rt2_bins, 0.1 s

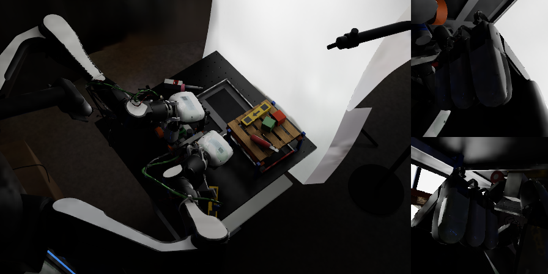R 396 -77 46, 8 78 -62, -99 11 1, 17, tips 37 92 69, 37 50 73, 23 74 6, 39 72 -7, 54 70 -20. L 402 -15 62, -7 -53 -85, 100 -8 -3, 74, tips 32 -123 77, 34 -24 81, 19 -74 13, 34 -73 -1, 48 -73 -14. Camera 27 -540 1142, 33 39 -86, 76 -65 0

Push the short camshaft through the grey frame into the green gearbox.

0 128 129 128 128 128 128 255 128 128 128 128 128 128 128 128 128 128 128 128 128 128 128 129 129 128 128 128 128 93 128 128 128 128 128 128 128 128 128 128 128 128 128 128 128
